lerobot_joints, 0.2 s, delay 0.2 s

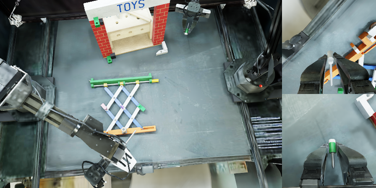R joints -64 26 11 26 81 -142, 264 -238 38, -55 19 -81, 36 93 -3, 12. L joints -34 24 -1 -2 69 98, -253 99 66, 0 4 -100, 67 74 3, 10. Camera -290 14 818, 32 -2 -95, -8 -100 -1
{"right_j1.pos": -63.9, "right_j2.pos": 25.7, "right_j3.pos": 10.5, "right_j4.pos": 25.5, "right_j5.pos": 80.9, "right_j6.pos": -141.8, "right_grip.pos": 21, "left_j1.pos": -34.3, "left_j2.pos": 23.9, "left_j3.pos": -1.4, "left_j4.pos": -1.8, "left_j5.pos": 69.1, "left_j6.pos": 97.7, "left_grip.pos": 17}

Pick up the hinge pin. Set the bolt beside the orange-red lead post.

{"right_j1.pos": -66.0, "right_j2.pos": 29.8, "right_j3.pos": 9.4, "right_j4.pos": 31.1, "right_j5.pos": 86.6, "right_j6.pos": -146.0, "right_grip.pos": 9, "left_j1.pos": -29.7, "left_j2.pos": 31.9, "left_j3.pos": -15.4, "left_j4.pos": -2.2, "left_j5.pos": 73.7, "left_j6.pos": 104.6, "left_grip.pos": 1}
